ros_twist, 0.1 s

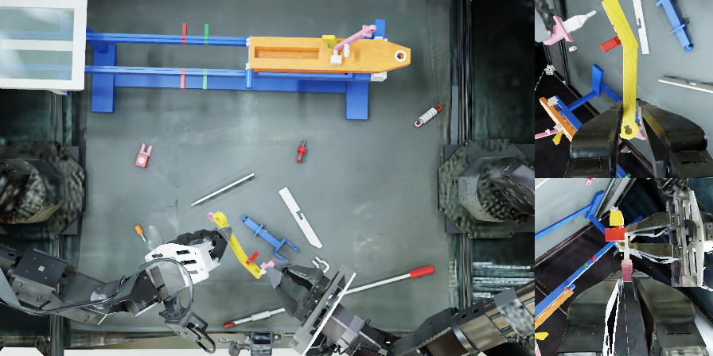R -120 -24 228, 52 80 -29, -48 56 68, 7. L -67 57 198, 29 -64 -71, -20 69 -70, 11. Camera 10 -13 839, 2 0 -100, 0 -100 0

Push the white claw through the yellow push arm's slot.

right_twist: {linear: {x: -0.001, y: -0.001, z: 0.005}, angular: {x: 0.00, y: 0.00, z: 0.00}}
right_gripper: {position: 0.000}
left_twist: {linear: {x: 0.000, y: 0.000, z: 0.000}, angular: {x: 0.00, y: 0.00, z: 0.00}}
left_gripper: {position: 0.000}
